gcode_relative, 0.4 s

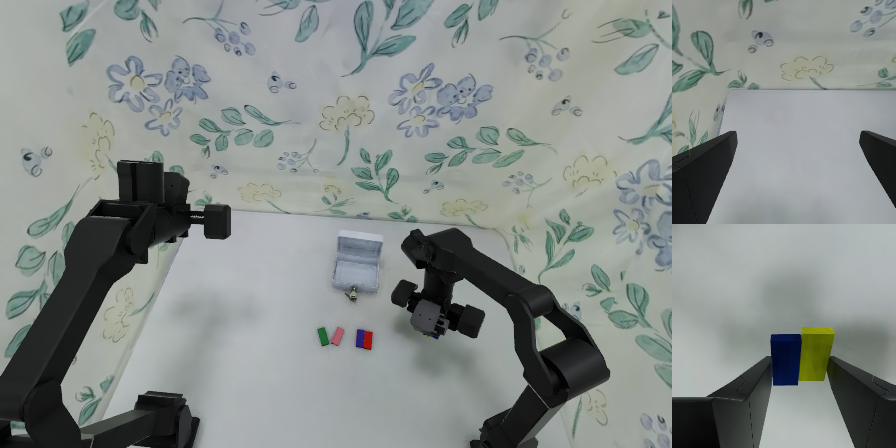R 238 -212 86, -22 -15 -96, 48 84 -24, 35. L 349 306 293, 76 -1 -66, 0 -100 1, 86. Camera -68 7 803, 63 2 -78, 7 -100 2

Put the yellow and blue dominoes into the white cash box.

T1 G91 G1 X31.6 Y28.3 Z-1.4 A1.1 B-5.1 C5.4 S29.9
